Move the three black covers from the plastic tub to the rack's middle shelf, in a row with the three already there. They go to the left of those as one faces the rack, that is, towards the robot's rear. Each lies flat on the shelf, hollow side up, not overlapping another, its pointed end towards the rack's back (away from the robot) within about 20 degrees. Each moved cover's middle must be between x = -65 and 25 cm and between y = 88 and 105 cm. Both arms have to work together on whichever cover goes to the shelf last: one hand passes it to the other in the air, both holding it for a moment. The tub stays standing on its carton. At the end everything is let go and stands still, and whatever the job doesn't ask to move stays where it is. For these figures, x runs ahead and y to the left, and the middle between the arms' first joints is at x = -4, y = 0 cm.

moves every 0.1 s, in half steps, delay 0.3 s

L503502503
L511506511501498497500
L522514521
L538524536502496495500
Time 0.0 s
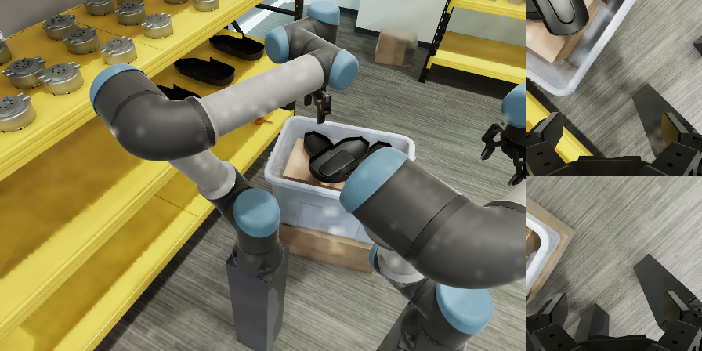C547 R645665407498600500532500405085 L537665466502600500532499405085

L551536553503492492500
L566548568506490489500
L577562583507488486500
L587574597508486484500
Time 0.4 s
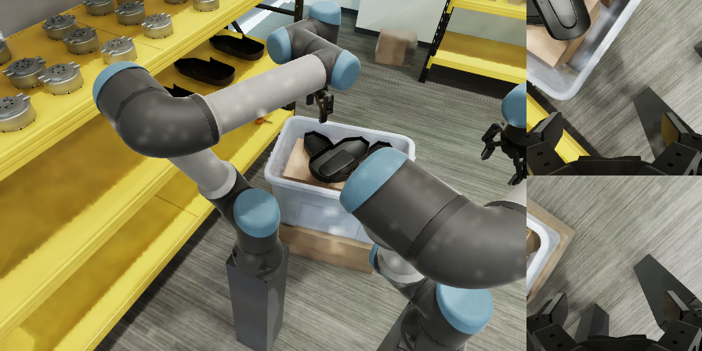C547 R645665407498600500532500405085 L540666469504600501533499405085

L591588608508486482500
L593600618509484479500
L591612625511482478500
L587624629510482477500
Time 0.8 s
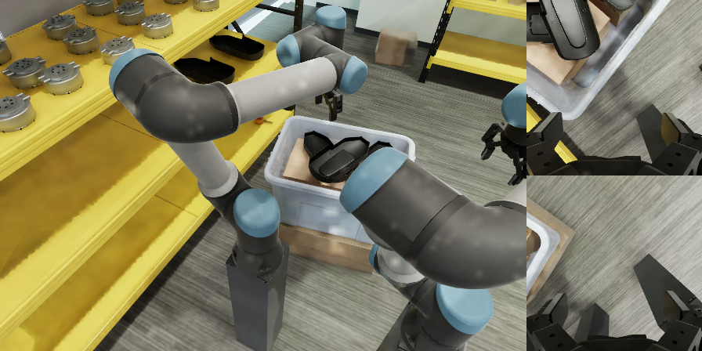C547 R645665407498600500532500405085 L550673480510599504537500407085

L579634632512482476500
L570642631512480476500
L559650629514480475500
L547654626513480473500
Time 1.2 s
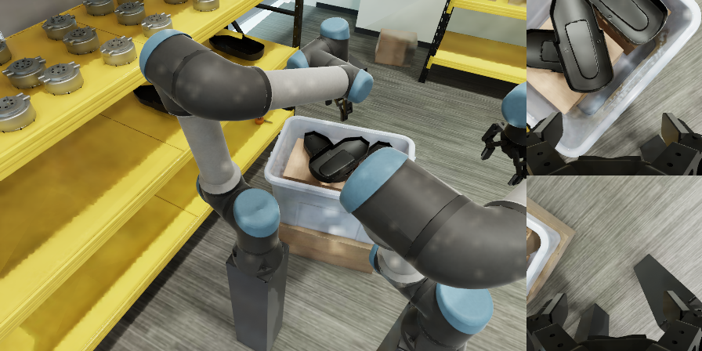C547 R645665407498600500532500405085 L562686495519598510544501410085

L535658618515480472500
L521660610515480472500
L507660598515480474500
L495656588515482474500
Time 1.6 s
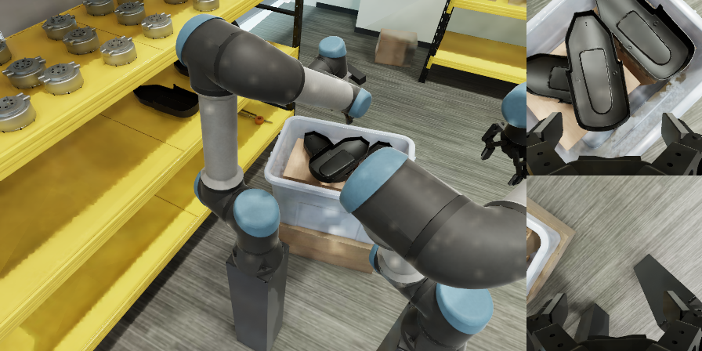C547 R645665407498600500532500405085 L570703511529594517551501414085

L483652576514482477500
L474644564514484477500
L466636550513484480500
L460626540513484480500
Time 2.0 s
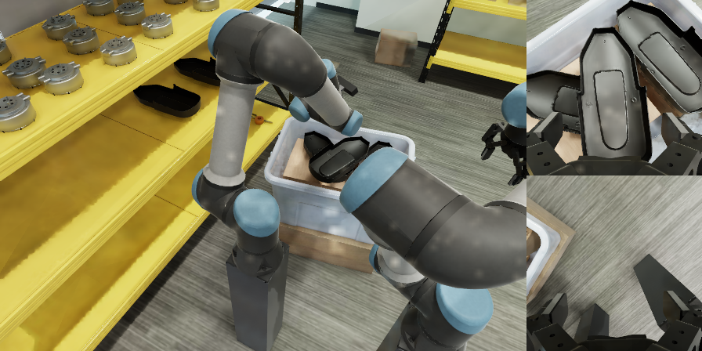C547 R645665407498600500532500405085 L572721523537589526557500418085

L457616528511486480500
L454604521512488482500
L455592512511488485500
L457580506510490487500
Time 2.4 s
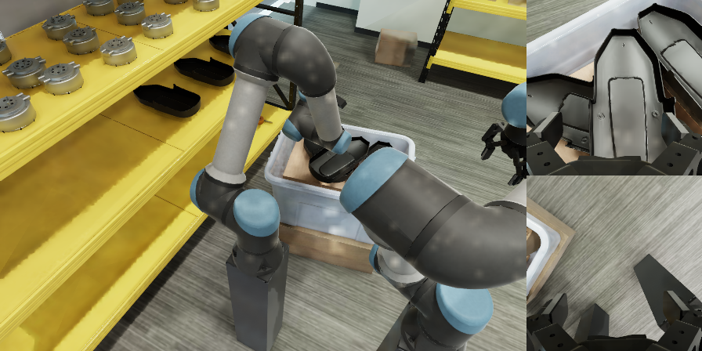C547 R645665407498600500532500405085 L568737530543583534563500422085

L462566502506492489500
L467554498505494491500
L475540497504496494500
L481528497
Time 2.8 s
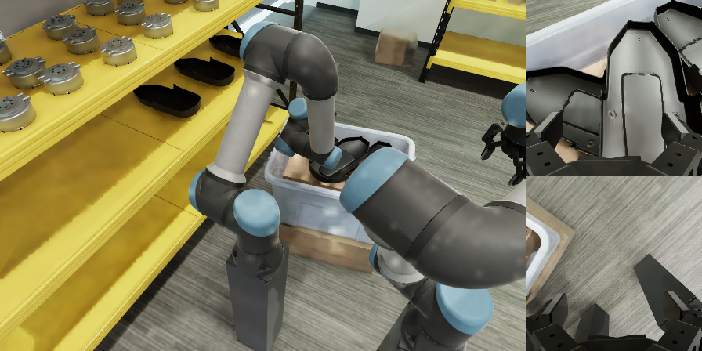C547 R645665407498600500532500405085 L564747532547578541566499425085

L488518496
L490512496
L491508495
L494506496
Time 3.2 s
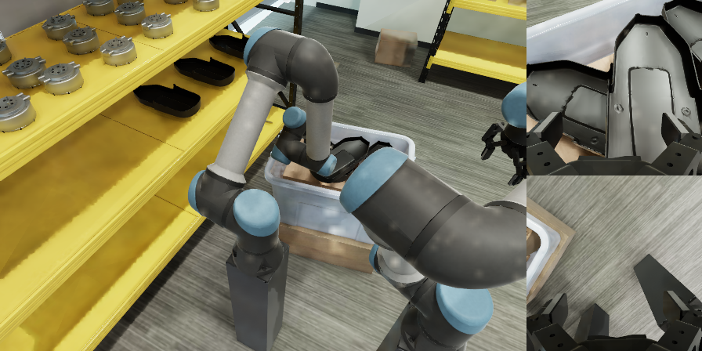C547 R645665407498600500532500405085 L562751532549576543567499426085

L497504497
hold
hold
hold
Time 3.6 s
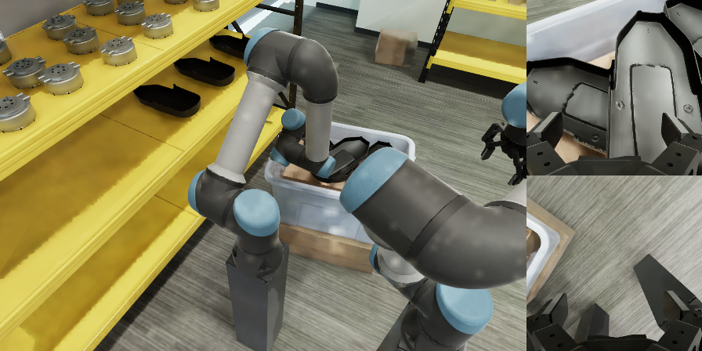C547 R645665407498600500532500405085 L561752532548576543567499426085

hold
L504510505500500500460
L507520508499500498460
L511530511499500498460
L511530511
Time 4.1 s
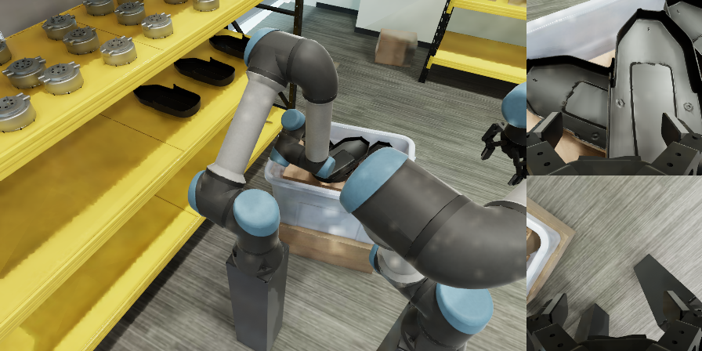C547 R645665407498600500532500405085 L561752532548576543567499426085

L512534513499500498470
L512534514499500498485
L512536514499500498495
L512534514500500500495
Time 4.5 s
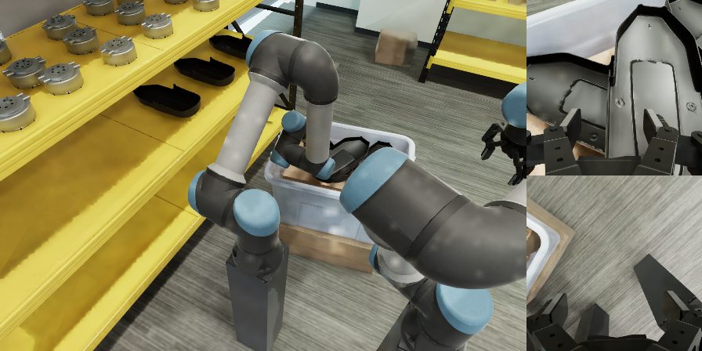C547 R645665407498600500532500405085 L561756532549577542567498426045

L512532513
L510530513
L512528513
L511526511
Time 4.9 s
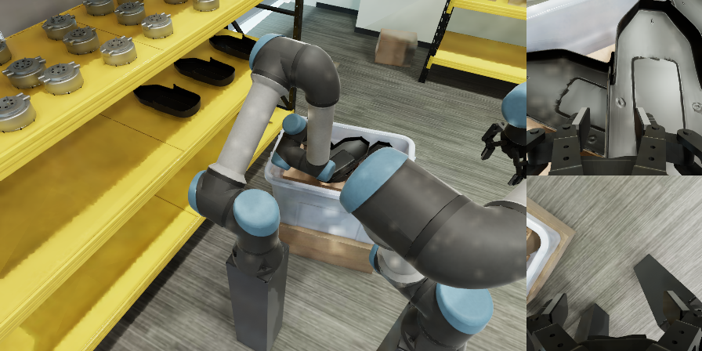C547 R645665407498600500532500405085 L563760534549577542567497426040

L511522511
L510520509499500498500
L509516507
L509514507
